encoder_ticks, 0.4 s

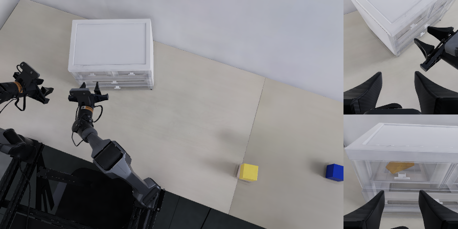R joints 59 112 -65 74 -44 -51, 332 93 182, 88 34 -33, 37 -93 2, 51. L joints -29 57 -60 6 64 -5, 233 209 297, 54 -16 -83, -34 -94 -5, 47. Camera -14 -393 1328, 28 9 -95, 34 -94 1
2723,3319,1304,2892,1548,1469,51,1720,2699,1366,2113,2774,1997,47

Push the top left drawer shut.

2724,3313,1307,2889,1541,1481,52,1725,2696,1368,2114,2773,1999,48
